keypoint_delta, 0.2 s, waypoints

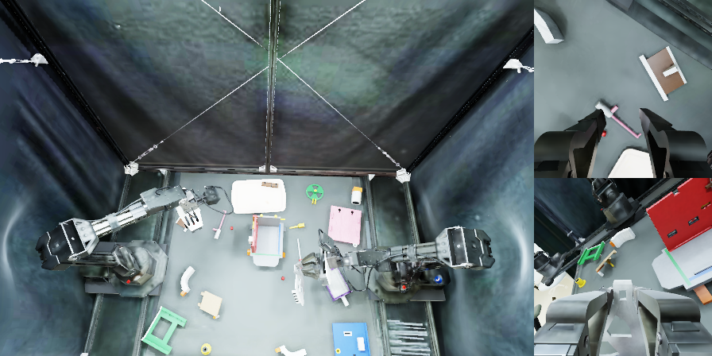R 125 1101 200, -93 35 -7, 15 56 81, 20. L -249 1083 363, 0 100 0, -48 0 88, 33. Camera 1254, 2 90 44, 100 -2 0

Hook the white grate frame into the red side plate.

R497501516496482518486456490 L500500500498500504502500496
